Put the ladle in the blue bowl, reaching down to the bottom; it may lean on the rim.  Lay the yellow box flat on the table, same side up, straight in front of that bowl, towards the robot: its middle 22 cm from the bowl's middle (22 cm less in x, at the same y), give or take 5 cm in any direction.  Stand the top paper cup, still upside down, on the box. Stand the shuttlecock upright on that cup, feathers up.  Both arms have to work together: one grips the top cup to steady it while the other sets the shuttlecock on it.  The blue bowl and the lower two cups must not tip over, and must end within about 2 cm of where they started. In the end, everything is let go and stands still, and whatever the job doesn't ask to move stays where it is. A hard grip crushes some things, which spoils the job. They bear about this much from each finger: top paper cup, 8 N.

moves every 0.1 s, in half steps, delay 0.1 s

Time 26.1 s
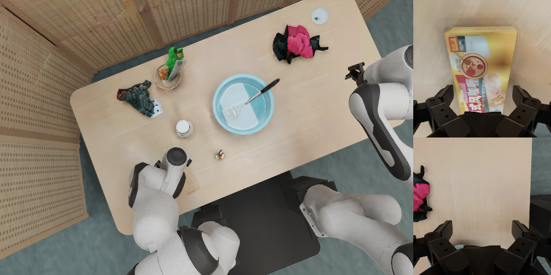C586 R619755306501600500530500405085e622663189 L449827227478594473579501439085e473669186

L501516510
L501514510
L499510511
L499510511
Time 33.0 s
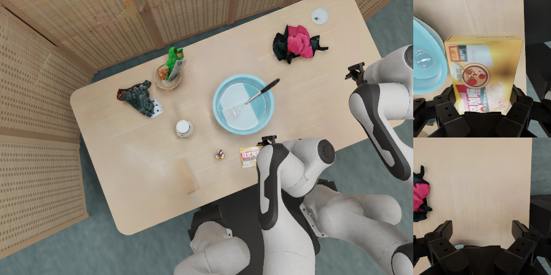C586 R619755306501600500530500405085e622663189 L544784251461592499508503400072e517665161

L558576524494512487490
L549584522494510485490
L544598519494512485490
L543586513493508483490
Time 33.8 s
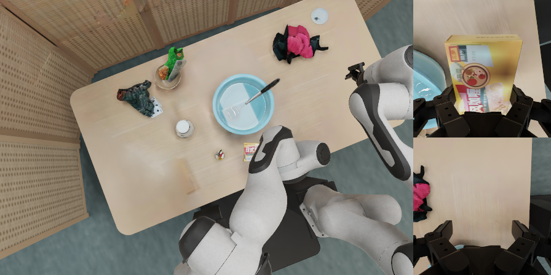C586 R619755306501600500530500405085e622663189 L548804254461592504494502400072e502668194

L535592505495508489490
L533586508496508491490
L532582510498508492490
L529570509498506492490
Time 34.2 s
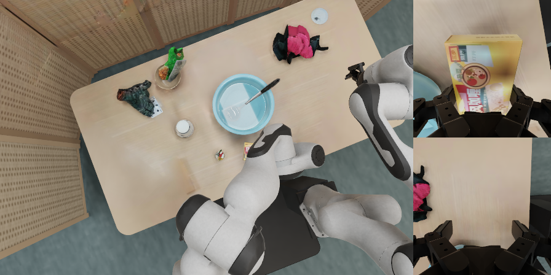C586 R619755306501600500530500405085e622663189 L550815253463593505489501401072e500674205

L529564507498502492490
L525556508498500492490
L523550508498500492490
L523546508498498492490
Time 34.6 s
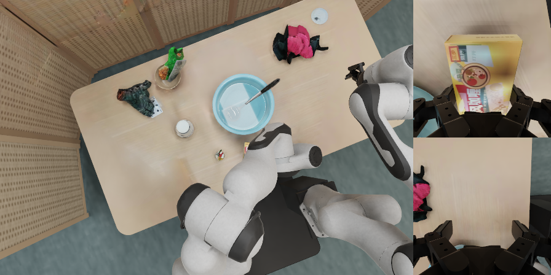C586 R619755306501600500530500405085e622663189 L551822253463593505486500401072e500678212

L520540507498498492490
L520538507498498494490
L520538507498498494490
L520538507500498494490
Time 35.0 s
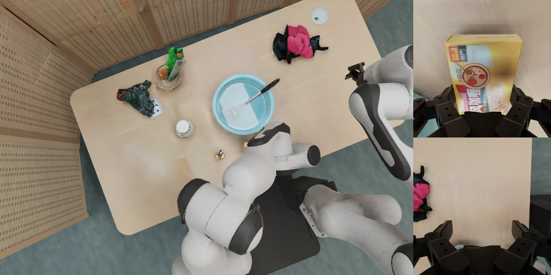C586 R619755306501600500530500405085e622663189 L551825254464593505486500401072e500681214

L520536505500498494490
L520530505498500494490
L519526503498500494490
L518522506498498494490
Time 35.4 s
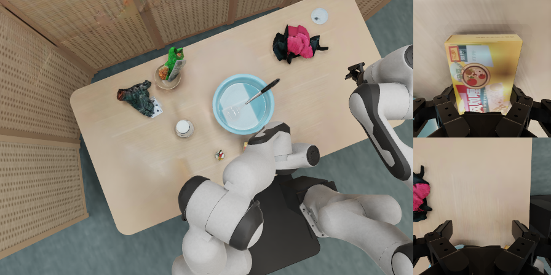C586 R619755306501600500530500405085e622663189 L551827254464593505486500401072e501682216

L518520506500498494490
L516520506
L516520506
L515518502
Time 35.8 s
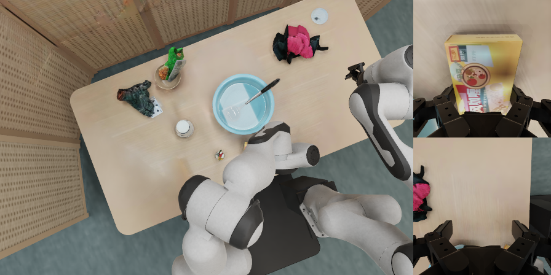C586 R619755306501600500530500405085e622663189 L552828254465593505486500401072e501683217

L511514501
L506508500
L502502501
hold
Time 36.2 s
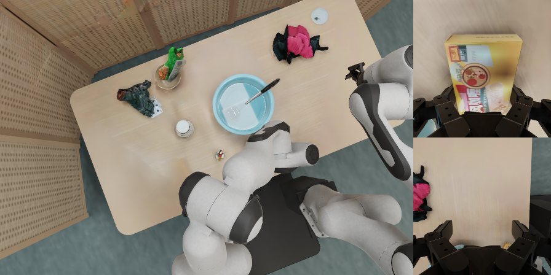C586 R619755306501600500530500405085e622663189 L553830254466594504487500401072e501684219

L499496502
L499496502
hold
hold
hold
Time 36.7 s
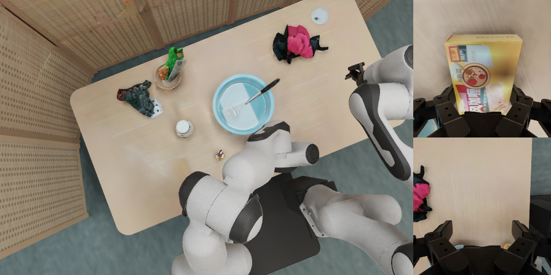C586 R619755306501600500530500405085e622663189 L554830255467594504487500401072e501685219

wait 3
R473508499497496503500 L498498499500502500514
R447516495494492508500 L498498499500502500513
R420524494490488511500 L498498499500502500513
R405528494487486514500 L498498499500500500507
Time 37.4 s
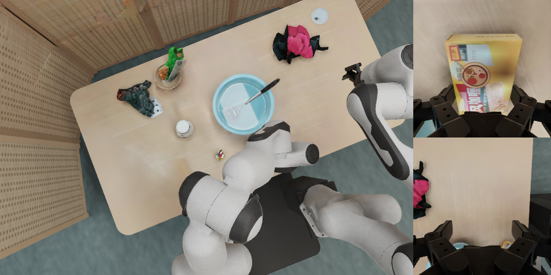C586 R616756305499600498532499405085e622663190 L554830255467594504487500401082e501685219

R401530495487484514500
R431522498490486511500
R432522499490486511500
R429522496489486513500 L499500496
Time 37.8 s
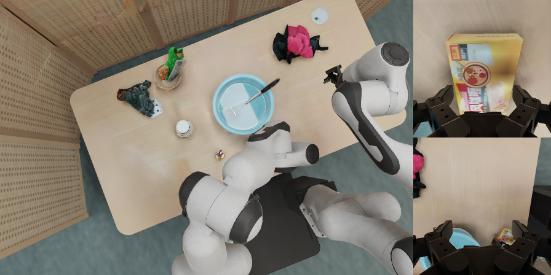C586 R602760304494600492538495407085e621662194 L554830255466594505487500401085e501685219

R416524495488484516500
R431520498491486513500
R427522499491486513500 L499482498
R423522498489484513500 L500466500
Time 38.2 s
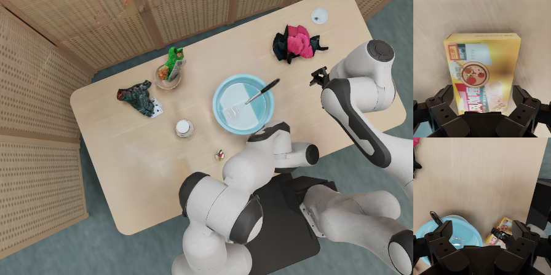C586 R591763303489598486543492410085e619662199 L554830254466594505487500401085e501684218

R412524496490482515500 L499450498
R432520499491486513500 L499454498
R427522499491486513500 L493438498496504501500
R425524499489486513500 L488426495496508499500
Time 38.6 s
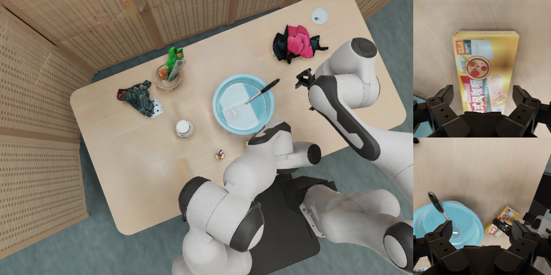C586 R580766302484597481550491414085e617662205 L554825255467594506487501401085e501681214

R415526498488484516500 L484412494494510500500
R432522499491486513500 L482426496496510499500
R428524500491486513500 L477422498498516499500
R423524500489484513500 L472420495495522495500
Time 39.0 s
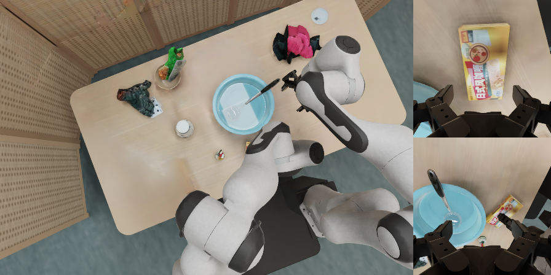C586 R569769301480595474555489417085e613663211 L553815256469595505483500401085e500674205

R413526498488484516500 L468412496494528491500
R430520500491486513500 L468430498497522495500
R426524501491486513500 L459426502499524498500
R421524500489486513500 L461424500499528498500
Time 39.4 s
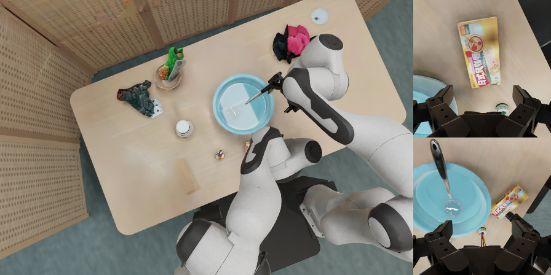C586 R558773299477592468561488422085e609664217 L551804256475597504473497404085e503667189

R411526501488484516500 L463412501498532494500
R430522502491486513500 L467426507504526499500
R426524503491486515500 L463424508506528498475
R422524502490486515500 L467430499501530496475
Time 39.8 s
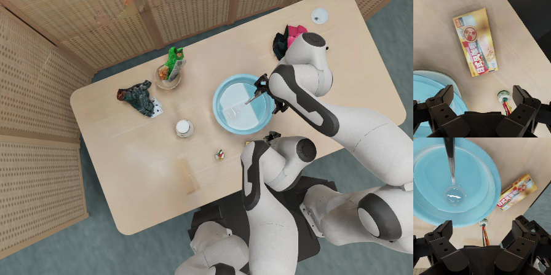C586 R546776298475589462567487427085e604666224 L546793257479598505462496408083e514664168

R411524501488484518500 L464430491494532491479
R428520502491488515500 L472448487492524494488
R424524503491486515500 L467456484492526492500
R422524502490486515500 L461464479489528490500
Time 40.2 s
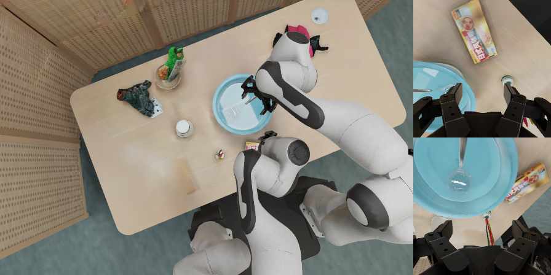C586 R535779297472585456572488431085e599669230 L539784258482598508450498413060e516665155

R412526503488484518500 L454466475487532489500
R429520504490488515500 L465474476487526491500
R425522505490488515500 L458482474489526490500
R421524504490486515500 L451490472489528489500
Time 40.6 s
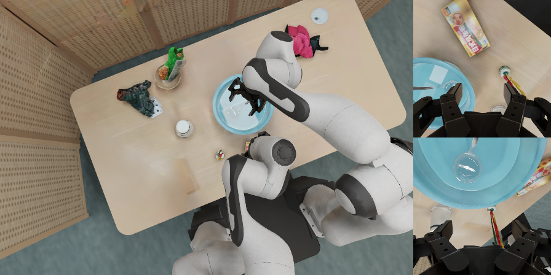C586 R524783296471581449577488437085e594673236 L531779258486599508440498420060e514665148

R410524503488484518500 L440494468486532487500
R425520505491488515500 L453496469487526489500
R421522504490488515500 L451500470489526489500
R419522505490488517500 L451502470489528489500
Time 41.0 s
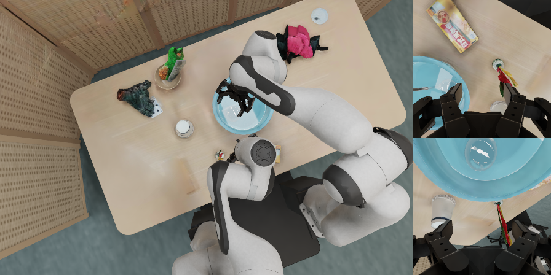C586 R513786295470577443581489443085e589679243 L521777256491599506430498428060e512666145

R408522506489486520500 L444504469488530487500
R425518507490488515500 L457504472489524489500
R421520506490488515500 L469504475489520490500
R417522507488486518500 L477504477489520490500
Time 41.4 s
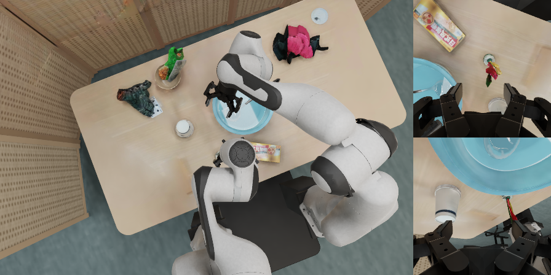C586 R502790294470572438585491448085e583686249 L511777254495600504423499437060e510666143

R406522506487486520500 L477504477489520490500
R423518508490490517500 L484504479492516492500
R422520510490490517500 L495502483492512494500
R426518509490490517500 L507502486493508496500
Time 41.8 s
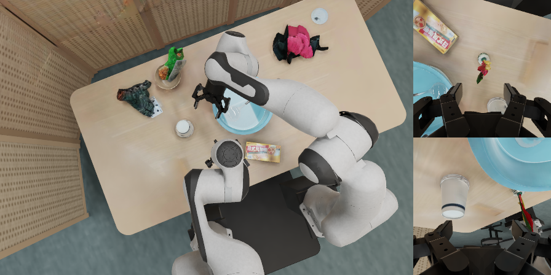C586 R491793293470567432588493454085e578694254 L506778253498600503418500442060e508666142

R426512511490490517500 L513502486493506498500
R431512512492490517500 L513502488493506498500
R443508513493492514500 L513502486493506498500
R452506513493494512500 L510500491495504497500
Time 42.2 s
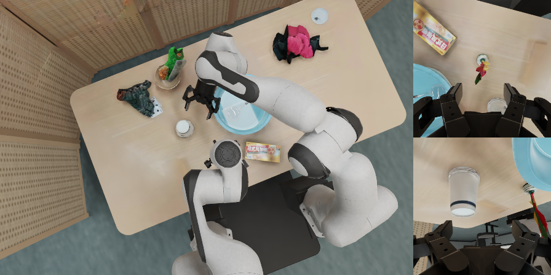C586 R482796292471563428591495459085e574703258 L506778252499600502417500444060e508666142

R460502513495496512500 L507498496
R464500514495498512500 L504498499
R468498513496498509500 L502498501
R470496512496498509500 L503498503
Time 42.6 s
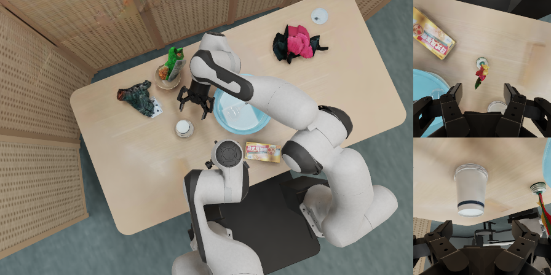C586 R477798292472560425592497462085e571710261 L507778251499600500417499445060e508666142

R472496512496498509500 L503498503
R472496510496498509500
R476494511498500507500
R482494511498502507500
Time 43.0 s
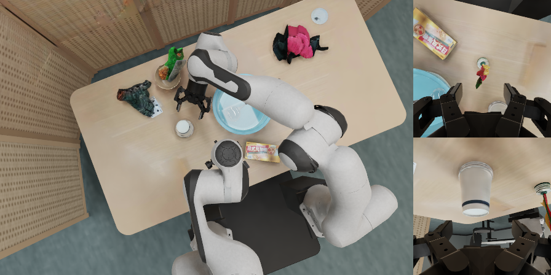C586 R475799292472559424593498464085e569714262 L507778251500600500417500445060e508666142

R489492511
R490490511
R492488510
R492488510
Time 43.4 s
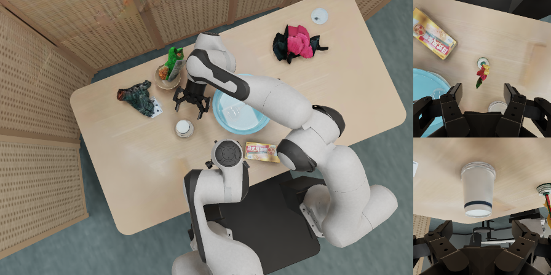C586 R474799292472558424593499464085e569715262 L507778251500600500417500445060e508666142

R494490508
R498492507
R499496504
hold
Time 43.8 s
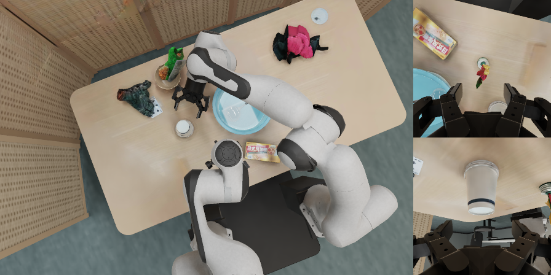C586 R473798293470558424593500463085e569715262 L507778251500600500417500445060e508666142

hold
hold
hold
hold
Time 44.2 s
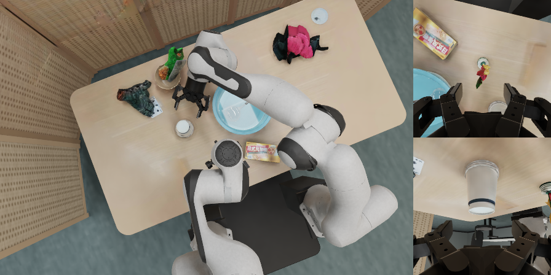C586 R473798293469557424593500463085e569716263 L507778251500600500417500445060e508666142

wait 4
R497516488
R489534476
R483554459
R477570446
R476570440
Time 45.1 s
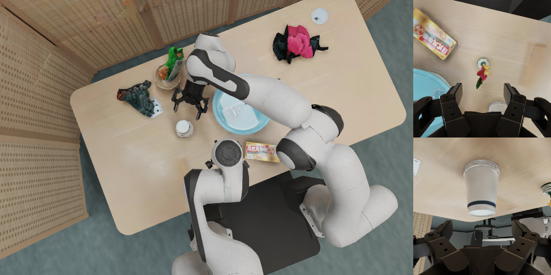C586 R471803289470556423593499463085e568717262 L507778251500600500417500445060e508665142

R478562442
R486544456
R490532463
R493524473
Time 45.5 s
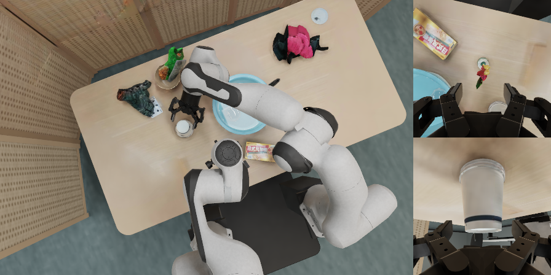C586 R468810282471556423593498463085e566718261 L507778251500600500417500445060e508665142

R495522474
R498520478
R500516484
R501510489
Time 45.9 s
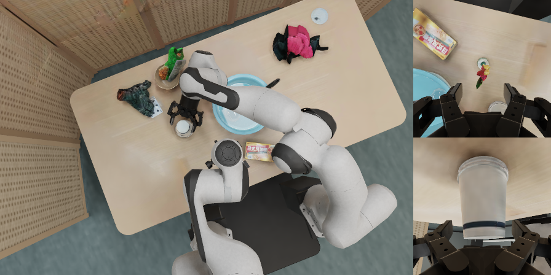C586 R466812279470556423593498463085e565718260 L507778251500600500417500445060e508665142

R502506493
R503506495
R505506495505500503478
R505504495504500501478
